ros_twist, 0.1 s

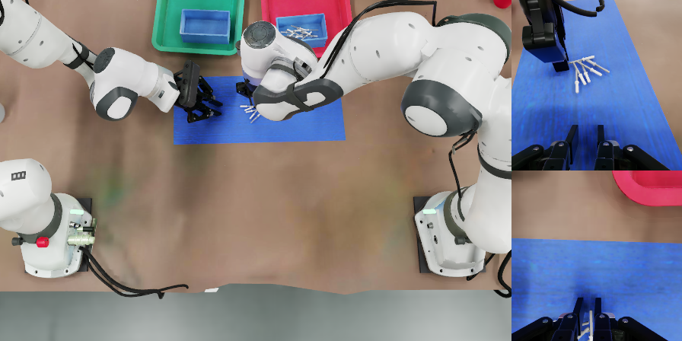R 348 -21 16, 0 -1 -100, 7 -100 1, 16. L 313 104 17, -7 -69 -72, -99 11 0, 24. Camera -158 -23 1257, 23 1 -97, 0 -100 -1

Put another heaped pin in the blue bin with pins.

right_twist: {linear: {x: -0.003, y: -0.001, z: -0.014}, angular: {x: 0.00, y: 0.00, z: 0.00}}
right_gripper: {position: 0.016}
left_twist: {linear: {x: 0.000, y: 0.000, z: 0.000}, angular: {x: 0.00, y: 0.00, z: 0.00}}
left_gripper: {position: 0.024}
